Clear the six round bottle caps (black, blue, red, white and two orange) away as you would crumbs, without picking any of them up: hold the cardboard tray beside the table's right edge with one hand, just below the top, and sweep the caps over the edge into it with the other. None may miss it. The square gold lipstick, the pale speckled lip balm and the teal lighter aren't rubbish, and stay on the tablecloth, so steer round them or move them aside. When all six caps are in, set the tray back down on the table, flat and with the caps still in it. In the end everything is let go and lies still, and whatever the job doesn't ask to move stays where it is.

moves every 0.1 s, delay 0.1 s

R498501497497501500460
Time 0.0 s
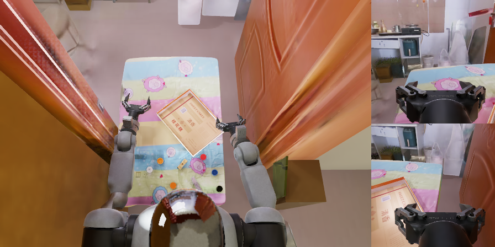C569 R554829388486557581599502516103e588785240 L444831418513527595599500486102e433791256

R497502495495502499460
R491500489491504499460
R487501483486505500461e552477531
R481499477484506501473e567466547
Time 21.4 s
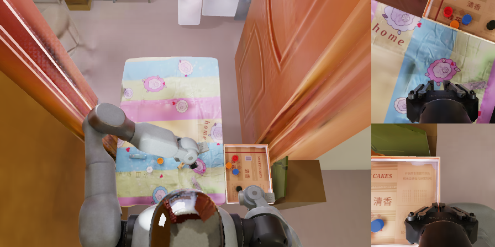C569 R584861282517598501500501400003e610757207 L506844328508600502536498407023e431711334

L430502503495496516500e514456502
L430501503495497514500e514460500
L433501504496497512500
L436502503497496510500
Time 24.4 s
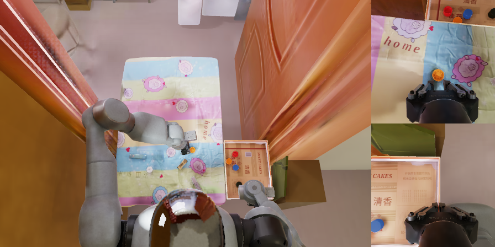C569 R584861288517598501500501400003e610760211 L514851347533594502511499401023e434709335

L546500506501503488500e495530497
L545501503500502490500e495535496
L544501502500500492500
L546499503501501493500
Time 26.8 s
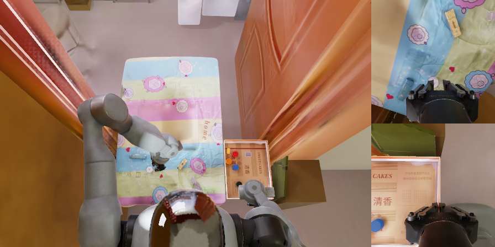C569 R584861288517598501500501400003e610760211 L459844320477596487546499411023e435693335

L468500490498496502500e501488498
L486499497
L493500498
hold
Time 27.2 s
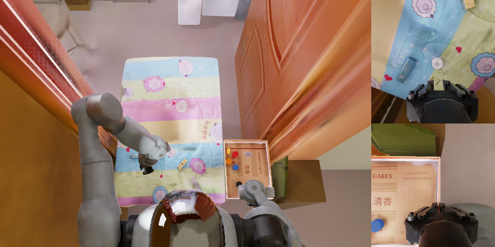C569 R584861288517598501500501400003e610760211 L451844317476596485549499413023e433691334

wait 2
R500500503 L501507501
R500500506 L501514502
R500500513 L504516504501500499500
R500500518 L506514506502500498500e509509502
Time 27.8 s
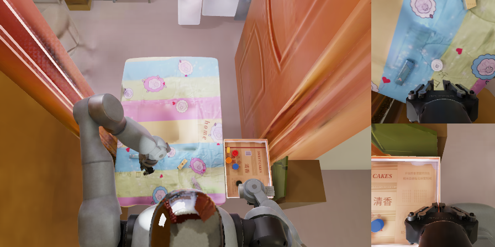C569 R584861290517599501500501400003e610762213 L452849317476596485549498413023e434693335

R501500526 L513508509502500497500e509504501
R501500530 L517503511502501497500
R502500533 L525501515503501495500
R502500533 L531501517503501494500
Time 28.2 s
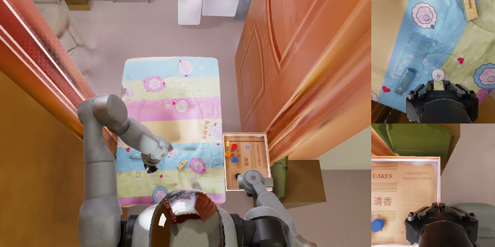C569 R583861301517599501500501400003e609767222 L458851321481597488548499412023e436694335

R502500533e504510531 L532501518504501493500
R501500532e505507532 L533501519504501493500
R503499527 L532500517504502493500
R502500523 L533500519504503492500e494507500
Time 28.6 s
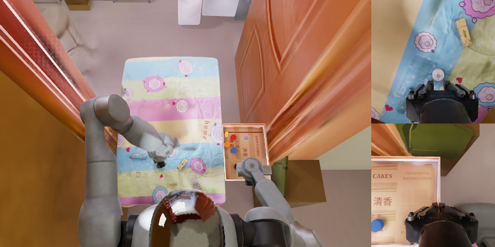C569 R584861314517598501500501400003e609771232 L471851329490599494546499411023e437695335

R500501515 L532501518504504491500e490508500
R500500510e508497514 L530501518504504491500
R501500503e512493510 L532500518504506490500
R504499502 L533500520504507490500
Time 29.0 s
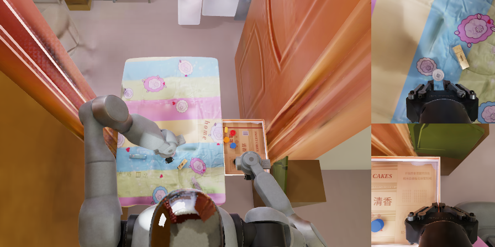C569 R583861318517599501500501400003e609772237 L483851336503600501539499408023e435698335

L535501520503511489500e495510500
L539501521503515489500e495513500
Re508494505 L541500516503514489500
Re510492506 L544500511503512488500
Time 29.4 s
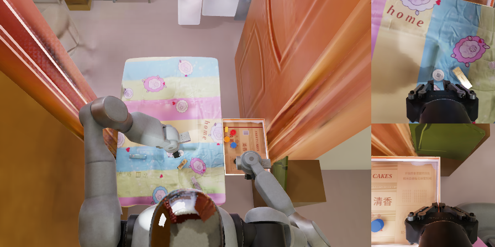C569 R583861318517599501500501400003e611771239 L498851344519598503521499402023e434702335

R502500501 L546500504502510488500e497521500
L546501502501508489500e493528499
L546501501500504489500
L547500502501502489500
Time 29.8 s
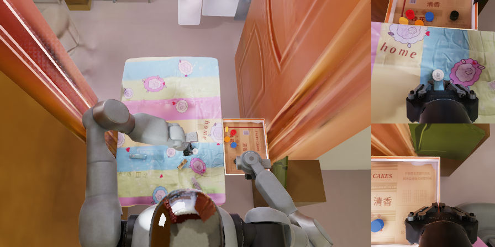C569 R583861318517598501500501400003e613769240 L517852345536593502509499400023e434710335

Re509492505 L547500502501502490500e501530497
Re510492506 L547500500500502492500e501534496
R502499500 L546500502500500492500
L548499503501500491500
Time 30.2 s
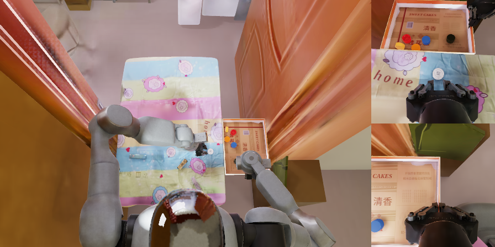C569 R584861318517598501500501400003e615768241 L536852346547588502505499400023e437721334

L548500501501500493500e513531493
L548501501500500494500e514535491
L529482497499499498507
L507463496500500504507
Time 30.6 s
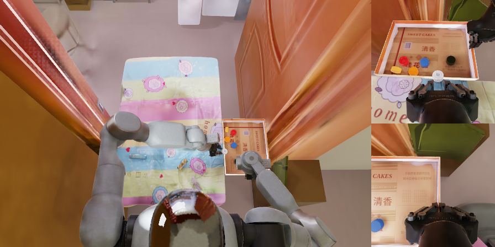C569 R584861318517598501500501400003e615767242 L552850345553585501505498400025e440728333

Re506494505 L476466483501501509496
Re507494505 L455481467500501512495e472480503
L442492455498501514500e471483501
L445489456499501513500
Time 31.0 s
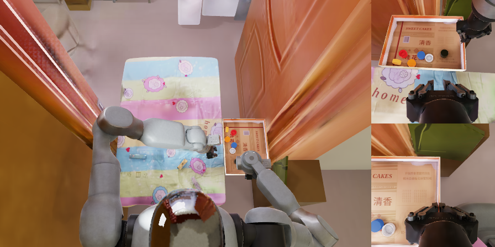C569 R584861318517598501500501400003e616766243 L537841335539592501506499400023e434719334

L444489459500502512500
L442491458499502512500e488469502
L446491460499502511500e497463503
L449491465500502510500
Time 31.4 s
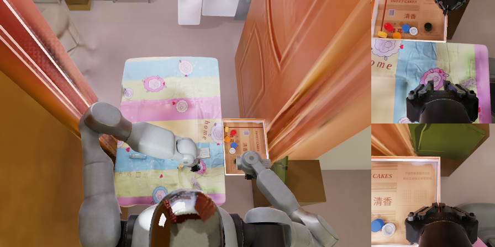C569 R583861318517598501500501400003e616766243 L515837320522597501505500400023e428711334

L461495472499501507500
Re505496503 L473496481500501505500e507478501
Re504496503 L487497492500501503500e511481502
L495499497
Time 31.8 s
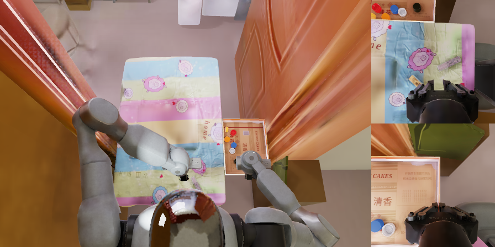C569 R583861318517598501500501400003e617765243 L504835311515599499504499400023e427703334

hold
hold
hold
R501490499
R502479500
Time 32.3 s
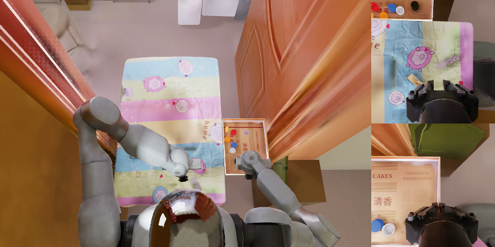C569 R583860318517599500500500400003e618764244 L503835311515599499504499400023e428701335

R503465502
R503457502
R492459512501496501498
R481466520501493501498
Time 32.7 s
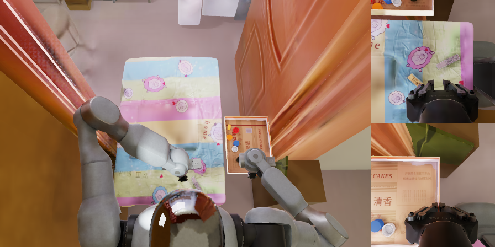C569 R583846318517599500501500400003e623759249 L503835311514599499504499400023e428701335

R468481529501489500498
R462492534501486499498
R456499536500486499498
R457500537500486499498
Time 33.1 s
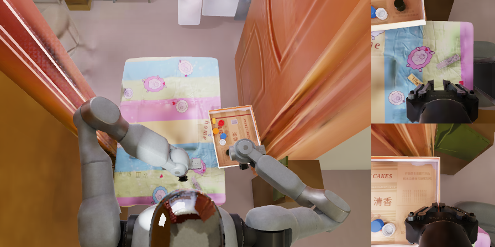C569 R567841330516599503518501402003e623754269 L503835311514599499504499400023e428701335

R458500538501486499498
R457500536500486500498
R456500535500486500498
R457500537501486499498
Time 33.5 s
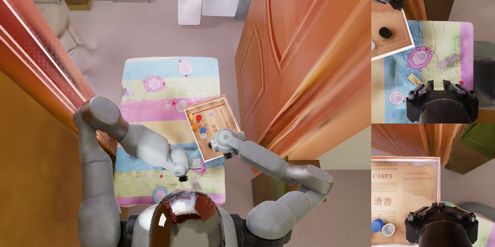C569 R549841343515599507538501407003e613755290 L503835311514599499504499400023e428701335

R457500536500487499498
R457500535500487500498
R458500536500487500498
R458501535500487500498e463489539
